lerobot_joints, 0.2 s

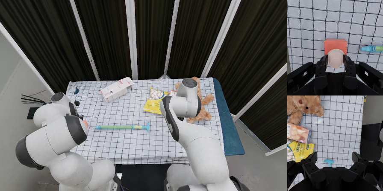R joints -10 -34 14 -151 9 118 41, 364 -220 292, 0 0 -100, -100 -2 0, 84. L joints 25 2 4 -147 0 148 -17, 394 467 123, 0 0 -100, 2 -100 0, 36. Camera -103 -13 1211, 56 0 -83, 0 -100 0
{"right_j1.pos": -10.1, "right_j2.pos": -33.5, "right_j3.pos": 13.8, "right_j4.pos": -151.0, "right_j5.pos": 8.8, "right_j6.pos": 118.1, "right_j7.pos": 41.3, "right_grip.pos": 98, "left_j1.pos": 25.4, "left_j2.pos": 1.7, "left_j3.pos": 3.6, "left_j4.pos": -146.8, "left_j5.pos": -0.5, "left_j6.pos": 148.2, "left_j7.pos": -16.7, "left_grip.pos": 43}

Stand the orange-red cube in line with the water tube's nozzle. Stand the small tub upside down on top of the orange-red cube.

{"right_j1.pos": -10.1, "right_j2.pos": -33.5, "right_j3.pos": 13.8, "right_j4.pos": -151.0, "right_j5.pos": 8.8, "right_j6.pos": 118.1, "right_j7.pos": 41.3, "right_grip.pos": 98, "left_j1.pos": 25.5, "left_j2.pos": 3.0, "left_j3.pos": 3.7, "left_j4.pos": -146.9, "left_j5.pos": -0.6, "left_j6.pos": 149.7, "left_j7.pos": -16.2, "left_grip.pos": 0}
